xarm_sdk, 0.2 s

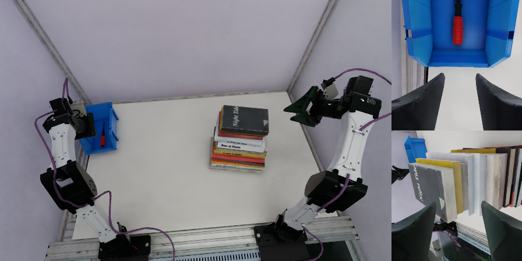R 354 -352 341, 65 53 -54, -15 -61 -78, 56. L 450 463 159, 55 7 -83, 12 -99 0, 38. Camera -101 14 976, 54 -2 -84, -7 -100 -2
right.set_servo_cartesian([354.3, -352.2, 341.1, -124.8, -18.1, -38.3])
right.set_gripper_position(550)
left.set_servo_cartesian([449.5, 463.0, 159.2, -179.9, -33.9, 6.8])
left.set_gripper_position(373)

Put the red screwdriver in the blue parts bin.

right.set_servo_cartesian([354.2, -352.2, 341.1, -124.8, -18.1, -38.3])
right.set_gripper_position(549)
left.set_servo_cartesian([450.2, 462.0, 163.5, -179.9, -34.5, 6.7])
left.set_gripper_position(371)
